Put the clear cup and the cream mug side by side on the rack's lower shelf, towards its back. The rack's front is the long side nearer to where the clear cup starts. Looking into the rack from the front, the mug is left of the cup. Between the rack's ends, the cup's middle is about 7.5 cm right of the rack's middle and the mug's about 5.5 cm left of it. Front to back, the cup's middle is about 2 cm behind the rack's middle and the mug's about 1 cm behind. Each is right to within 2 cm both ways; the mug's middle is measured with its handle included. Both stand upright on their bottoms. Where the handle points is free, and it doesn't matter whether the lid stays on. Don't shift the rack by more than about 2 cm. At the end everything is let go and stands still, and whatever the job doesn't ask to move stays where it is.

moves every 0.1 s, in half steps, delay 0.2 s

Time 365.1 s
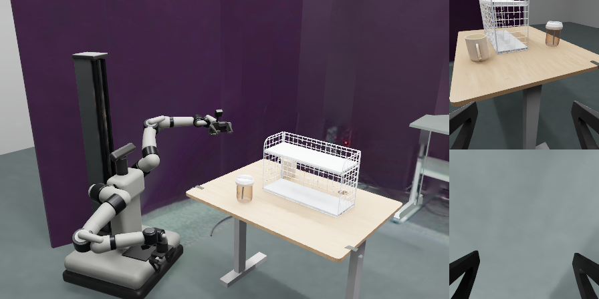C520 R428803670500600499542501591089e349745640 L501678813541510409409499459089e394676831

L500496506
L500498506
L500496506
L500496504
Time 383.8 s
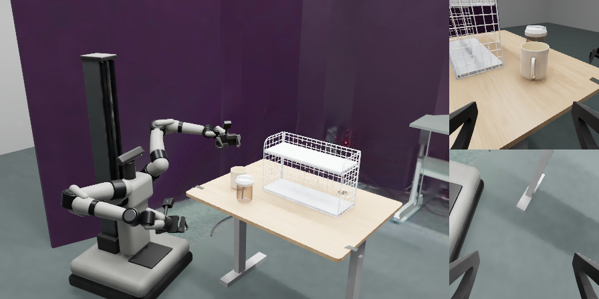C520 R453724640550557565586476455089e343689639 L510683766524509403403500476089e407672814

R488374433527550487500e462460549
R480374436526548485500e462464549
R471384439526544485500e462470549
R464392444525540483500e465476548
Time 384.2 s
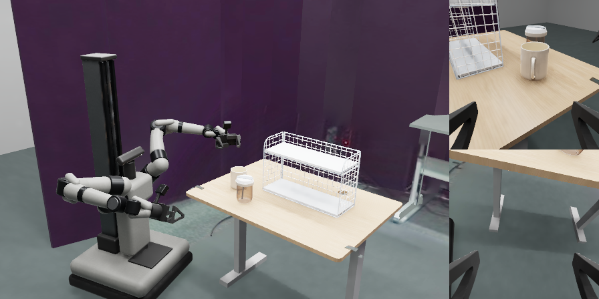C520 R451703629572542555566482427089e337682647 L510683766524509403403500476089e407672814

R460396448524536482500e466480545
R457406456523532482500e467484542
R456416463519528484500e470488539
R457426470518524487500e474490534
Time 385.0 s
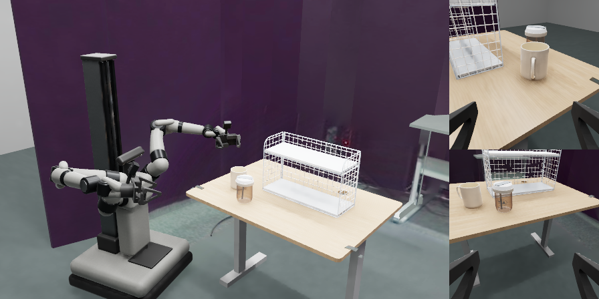C520 R437669614594510531532498405089e327677661 L510683766524509403403500476089e407672814

R491492495e496500506
R495496498
R497496499
hold
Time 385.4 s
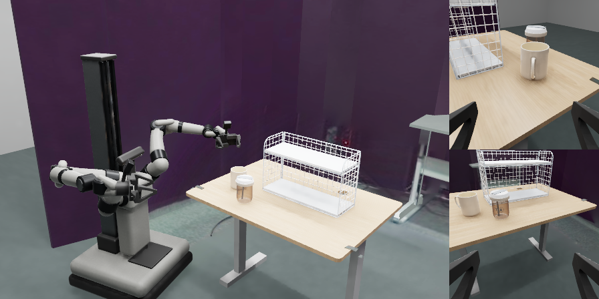C520 R435668613595509530530499405089e326676661 L510683766524509403403500476089e407672814

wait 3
B503495505
B505491510
B507487513
B509484515
B509483516
B509482516
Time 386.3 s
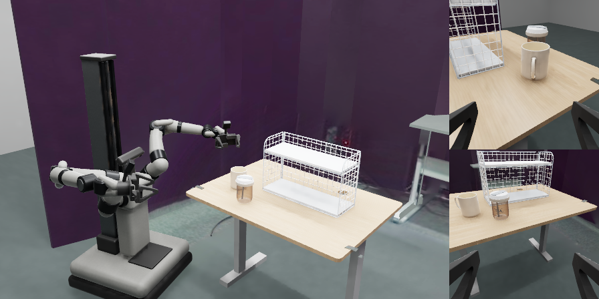C520 R438667611594509532532499405089e327676658 L509683766527509404404500473089e405672811

B509482516
B509482516
B510483516
B510483516
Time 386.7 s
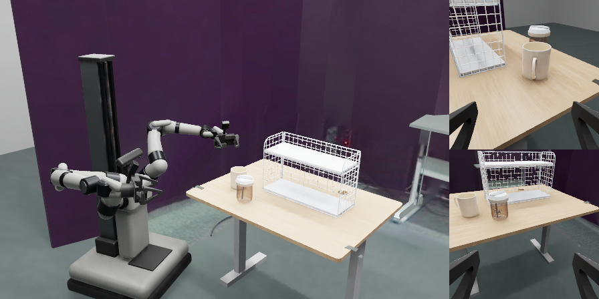C520 R442667608593509535535499406089e330676652 L508683766529509405404500470089e403672808

B510483516
B509483516
B509482516
B509482516
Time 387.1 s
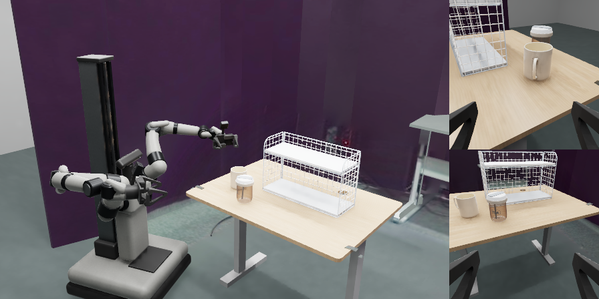C520 R447667605592509538538499408089e333676645 L507683765533509406406500467089e400672803

B509482516
B509482516
B509483516
B509483516
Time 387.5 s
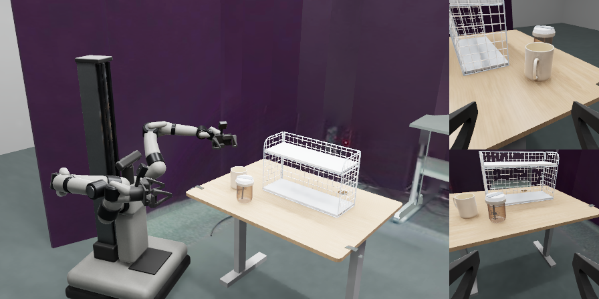C520 R450667603591509541541499409089e336676639 L506683765536509407407500464089e398672800

B509483516
B509483516
B510482516
B510482516
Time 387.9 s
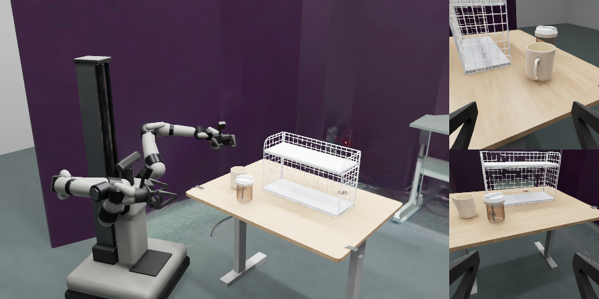C520 R455667601589509544544499410089e339676632 L505683764539509408408500461089e396672795

B510482516
B509482516
B509483516
B509483516
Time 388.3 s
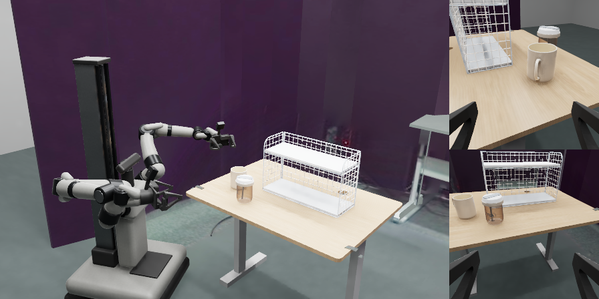C520 R460667599588509547547499412089e343676627 L505683764542509410409500458089e394672791

B509483516
B509483516
B509482516
B509482516
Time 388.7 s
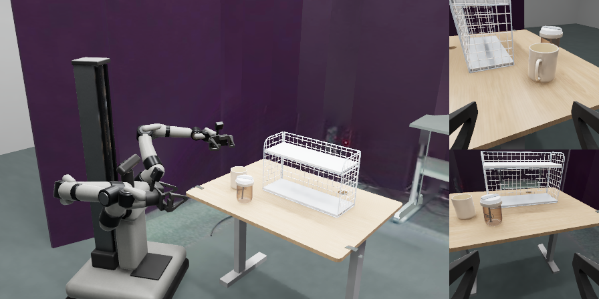C520 R465667597586509550550499414089e347676620 L504683763545509411411500455089e392672787

B509482516
B509482516
B509482516
B509483516
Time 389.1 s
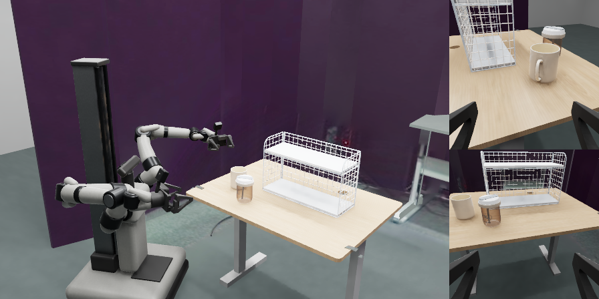C520 R469667595584509553553499415089e351676615 L503683762548509413412500452089e391672782

B509483516
B509483516
B509482516
B509482515
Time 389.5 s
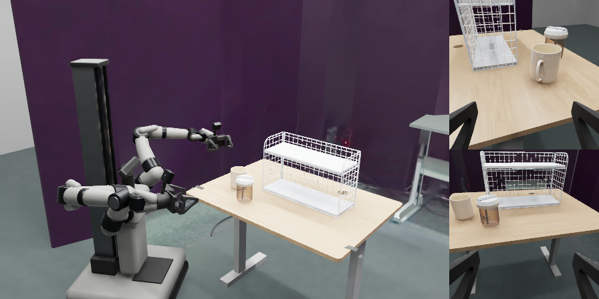C520 R473667593583509555555499417089e354676610 L502683762551509414414500449089e389672778

B509482516
B509482516
B509483516
B509483516
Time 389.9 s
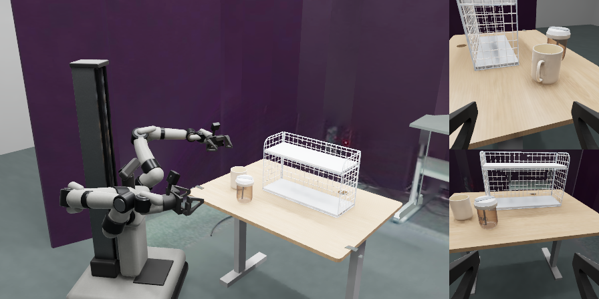C520 R479667591581509558559499419089e359676604 L501683761554509416416500446089e388672773

B509483516
B509482516
B509482516
B509482516
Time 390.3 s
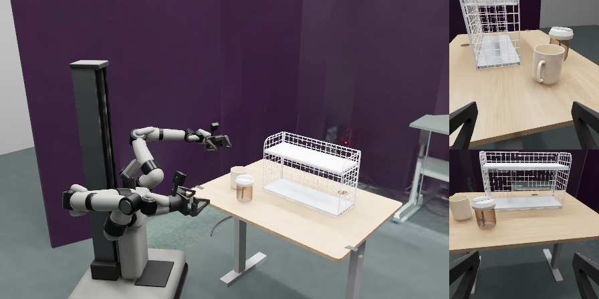C520 R484667590579509561561499421089e364676598 L500683760557509418418500443089e387672769

B509482516
B509482516
B509482516
B509483516
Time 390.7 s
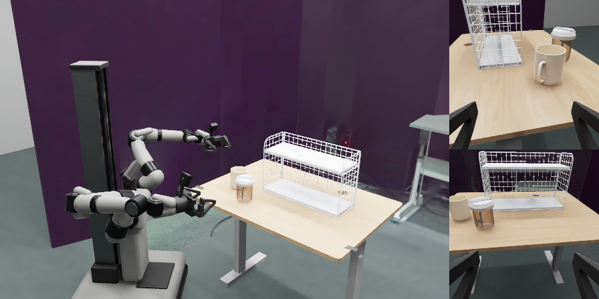C520 R489667589577509563564499423089e368676593 L499683759559509420420500441089e386672764

B509483516
B509483516
B508482516
B508482516
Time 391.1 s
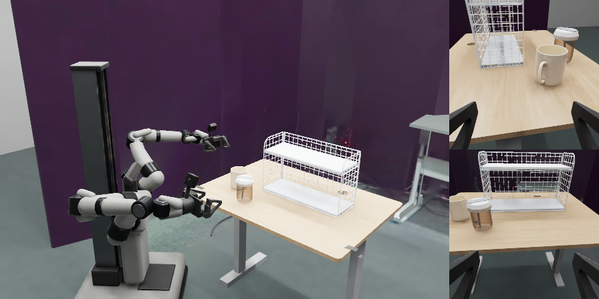C520 R493667588575509566566499425089e373676588 L499683759562509422421500438089e385672760

B508482516
B509482516
B509483515
B509482516
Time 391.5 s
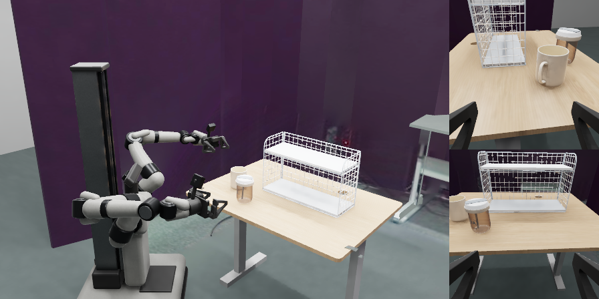C520 R498667587572509568569499427089e378676583 L498683758564509424424500435089e384672755

B509482516
B509482516
B509482516
B509482516
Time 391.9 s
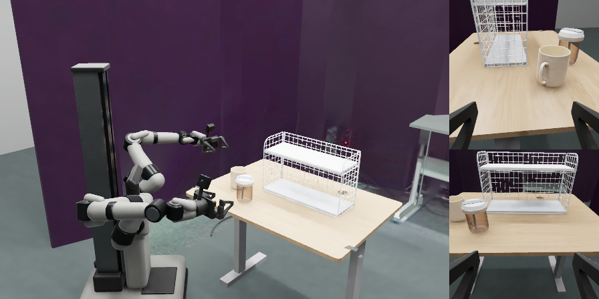C520 R503667586570509571571499429089e383676579 L497683757567509426426500433089e384672751

B509483516
B508483516
B508483516
B508482516
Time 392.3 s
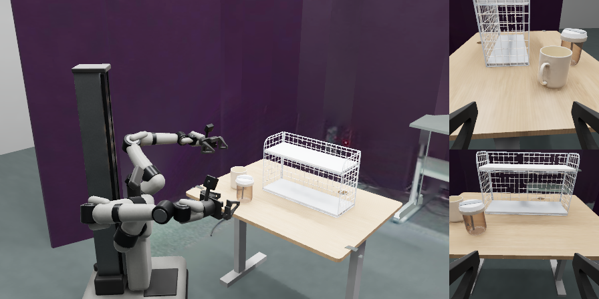C520 R508667586568509573573499432089e388676574 L497683756569509428428500431089e383672746

B509482516
B509482516
B509482515
B509482516
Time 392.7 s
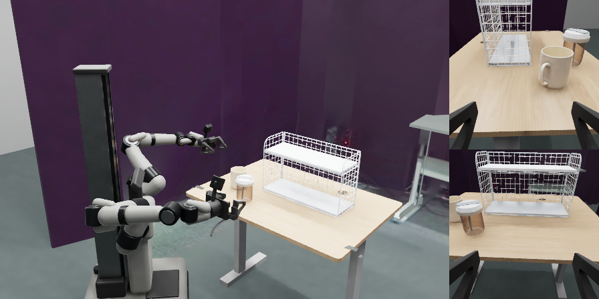C520 R513667585566509575575499434089e393676570 L496683755571509431430500428089e383672742

B508482516
B508482516
B508483516
B509483516
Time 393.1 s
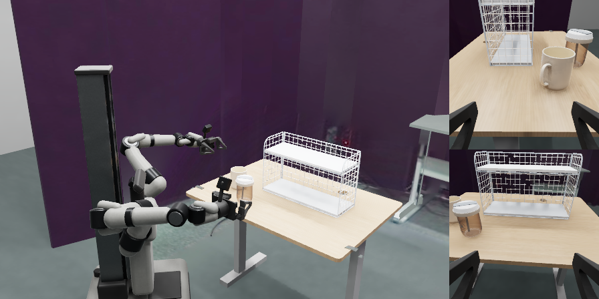C520 R518667585563509577577499437089e399676566 L495683754574509433433500426089e383672737

B509483516
B509482516
B509482516
B508482516
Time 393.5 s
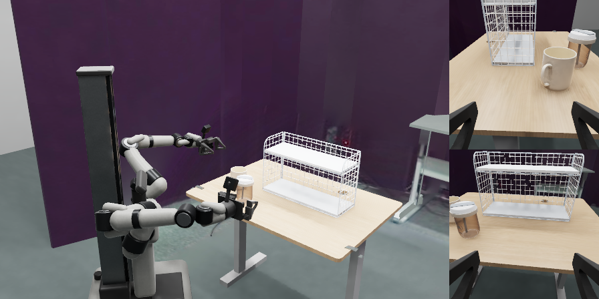C520 R523667585560509579580499439089e405676562 L495683754576509435435500424089e383672733

B508482516
B508482516
B508482516
B509482516
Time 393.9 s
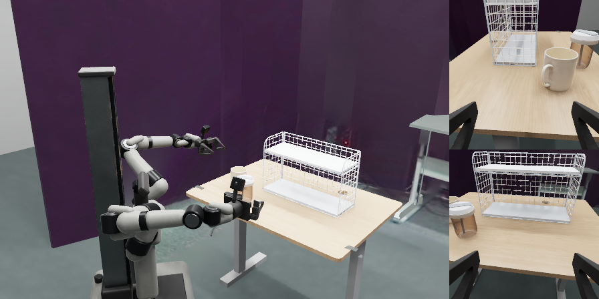C520 R528667585557509581582499442089e411676558 L494683753578509438438500422089e383672728

B509482516
B509483516
B508483516
B508483516
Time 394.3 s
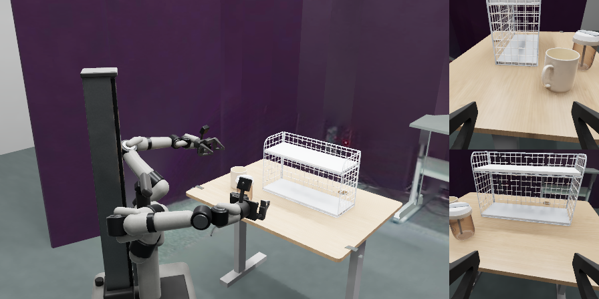C520 R533667585555509583583499445089e416676554 L494683752580509441440500420089e383672724

B508482516
B508482516
B509482516
B509482516
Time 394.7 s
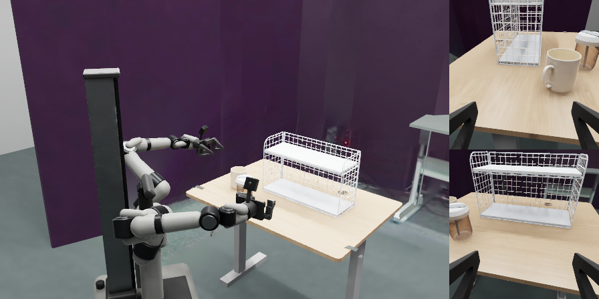C520 R538667586552509585585499448089e423676551 L493683751582509444443500418089e384672718

B508482516
B508482515
B508482516
B508482516
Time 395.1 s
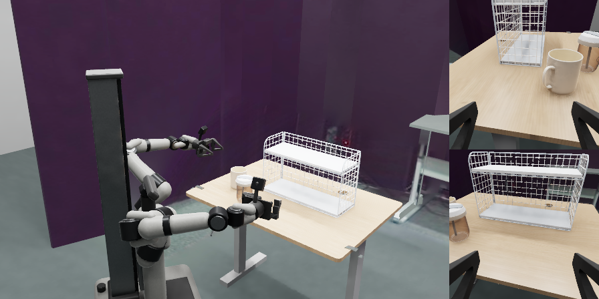C520 R543667587549509587587499451089e430676548 L493683750584509446446500416089e385672714

B508483516
B508483516
B508483516
B509482516
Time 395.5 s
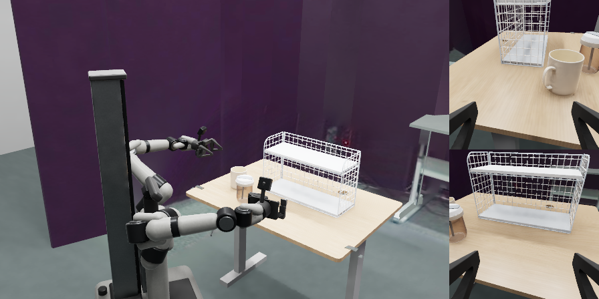C520 R548667587546509588589499454089e436676545 L492683749586509449449500414089e386672709

B509482516
B509482516
B508482516
B506487511
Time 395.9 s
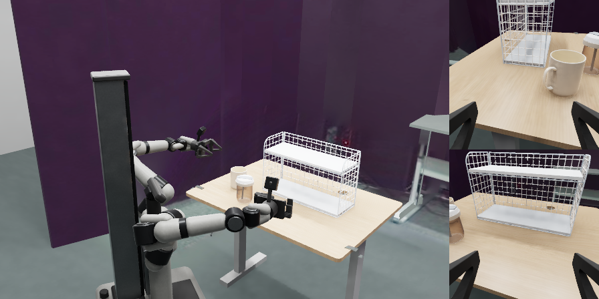C520 R553667588544509590590499456089e441676542 L492683748587509452451500413089e386672706

B503491506
hold
hold
hold
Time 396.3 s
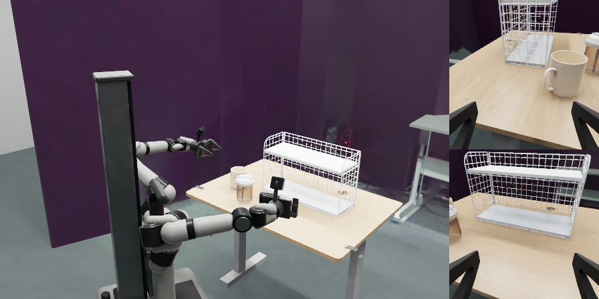C520 R556667589542509590591499458089e445677540 L492683747588509453453500412089e387672703

hold
R500506504e498502499
R502522520502502501500e500508496
R503544545501502503500e502514490
R497562576500498504500e508520486
R487568601e512524486
R474570621e515528485
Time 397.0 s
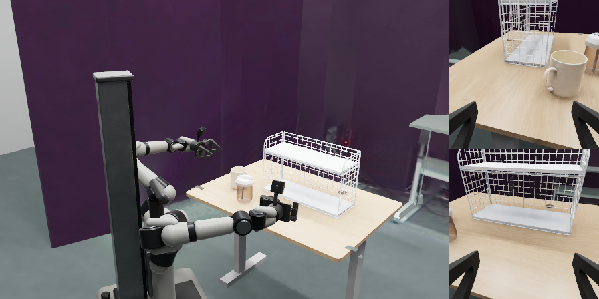C520 R557678598544509589589503455089e446679539 L492683747588509453453500412089e387672703

R455566641500494500500e519528486
R432558654499490497500e522524489
R413548654500488496500e522520494
R399540646500488494500e523518497
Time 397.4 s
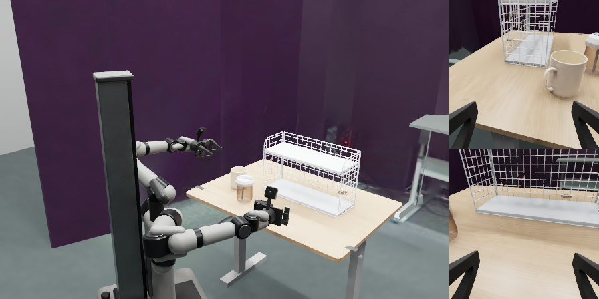C520 R550691620543510590590504457089e449683537 L492683747588509453453500412089e387672703

R389532632499488493500e522514500
R389522612499488491500e519508501
R399514588500490494500e516506504
R423514561502492496500e514504503
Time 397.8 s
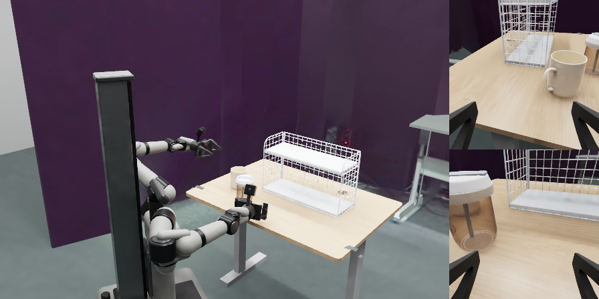C520 R527700648537509593593501463089e453686536 L492683747588509453453500412089e387672703

R451504536500494496500e507502503
R478500517e504500502
R491500505
R497500503
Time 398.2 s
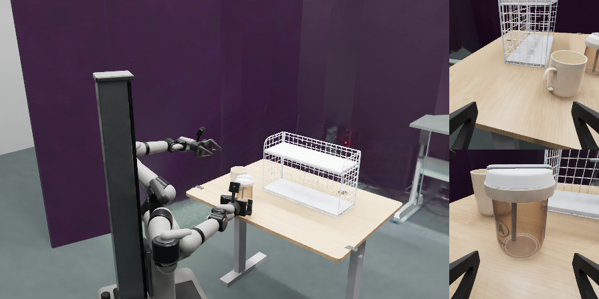C520 R519701654534508594594500466089e455687537 L492683747588509453453500412089e387672703

hold
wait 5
R504502521
R508504544
R509502551
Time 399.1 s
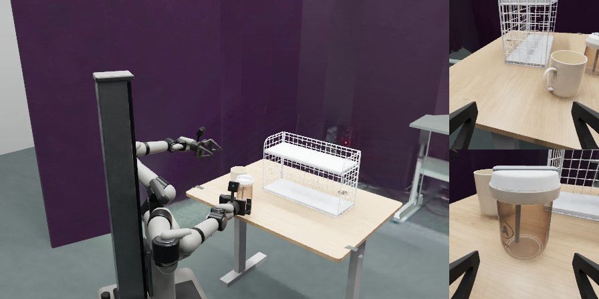C520 R519701657534509593594499465089e459687538 L492683747588509453453500412089e387672703

R513502547
R515502537
R513500536e530484532
R512500533e521480533
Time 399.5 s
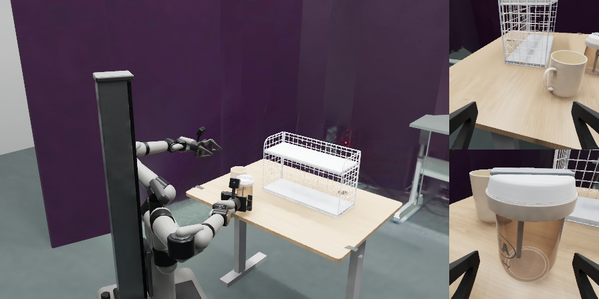C520 R522702665534509594594499466089e469685542 L492683747588509453453500412089e387672703

R505490535
R502484538
R512496529
R508498516502500501469
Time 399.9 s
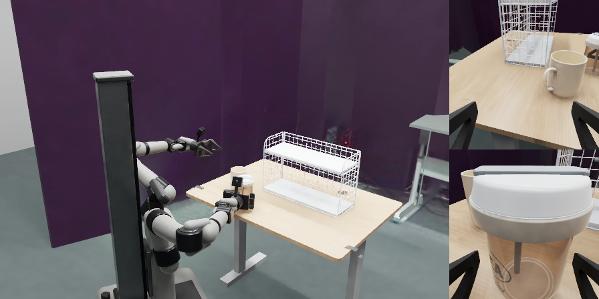C520 R523702671534509594594499466089e474683547 L492683747588509453453500412089e387672702

R503498508502500501469e499492508
R504498500501502503482e494492504
R503500499501500503489
R500500500501500503489
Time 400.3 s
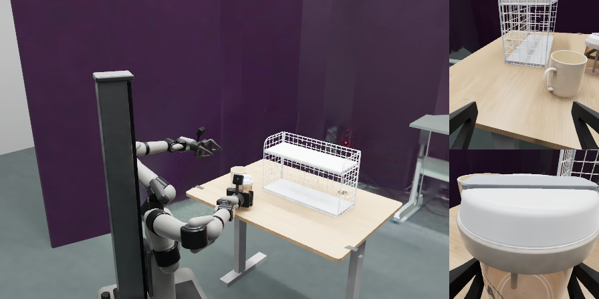C520 R524701673534508594594499466070e476683549 L492683747588509453453500412089e387672702

R500500500501500503489
R501486498
R501474498
R500460500
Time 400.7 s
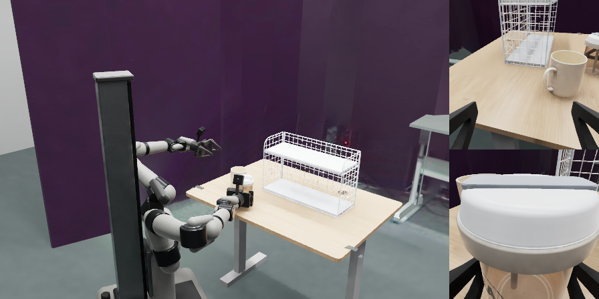C520 R524701673534509594594501466070e476682549 L492683747588509453453500412089e387672702

R503444499
R503460497e478484502
R503482497e484488502
R501496498
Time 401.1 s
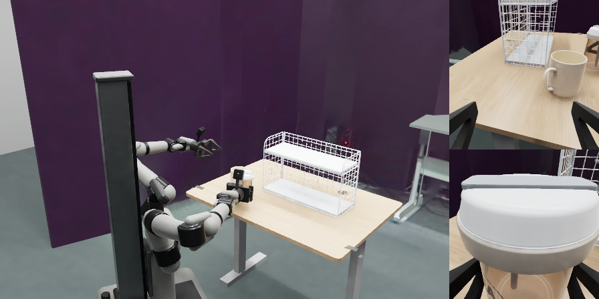C520 R524694673534509594594500466070e474681549 L492683747588509453453500412089e387672702

R497496503
hold
hold
hold
